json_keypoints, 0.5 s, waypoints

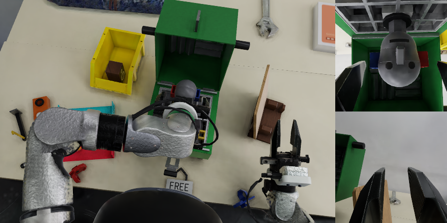R 294 -225 176, 84 9 53, 2 -99 15, 22. L 349 -9 147, 76 -5 -65, 8 100 2, 80. Camera 81 -3 683, 40 4 -92, 11 -99 0
{"right": {"points": [192.6, -236.4, 112.5, 293.6, -204.4, 172.7, 294.3, -245.7, 179.0]}, "left": {"points": [258.4, -3.8, 225.0, 353.1, 40.5, 147.8, 345.5, -59.2, 146.1]}}

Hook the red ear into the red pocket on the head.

{"right": {"points": [192.7, -236.3, 112.5, 293.5, -204.1, 172.8, 294.2, -246.0, 179.2]}, "left": {"points": [231.1, 56.2, 255.2, 274.6, 84.3, 135.9, 282.9, -13.2, 158.1]}}
